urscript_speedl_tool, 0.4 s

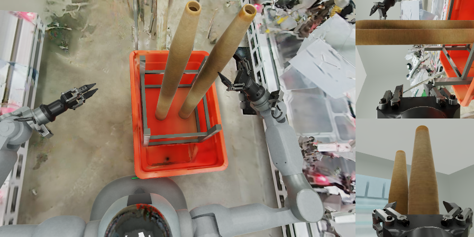R 259 597 395, -82 -43 39, 44 -2 90, 96. L -191 787 352, 80 0 60, 0 100 0, 43. Camera 1533, 16 94 29, 99 -17 0

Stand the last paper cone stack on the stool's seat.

speedl(in_tool([0.051, 0.001, -0.103, 0.01, -0.01, 0.00]), a=5) # right
rq_move(0) # right
speedl(in_tool([0.000, 0.000, 0.000, 0.00, 0.00, 0.00]), a=5) # left
rq_move(141) # left
